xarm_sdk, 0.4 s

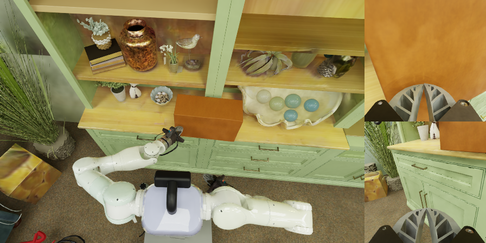R 251 -159 -3, 62 73 -30, 72 -68 -15, 0. L 503 -1 134, 80 -48 -36, -52 -86 1, 0. Camera -151 -44 1252, 53 3 -85, 4 -100 0
right.set_servo_cartesian([250.9, -158.6, -3.1, -152.8, -70.5, 20.8])
right.set_gripper_position(0)
left.set_servo_cartesian([503.0, -1.4, 133.6, 178.0, -68.9, -29.2])
left.set_gripper_position(0)

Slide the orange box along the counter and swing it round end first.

right.set_servo_cartesian([281.7, -110.6, 13.9, -160.4, -70.5, 24.1])
left.set_servo_cartesian([563.5, 39.4, 134.9, 179.7, -69.1, -33.1])
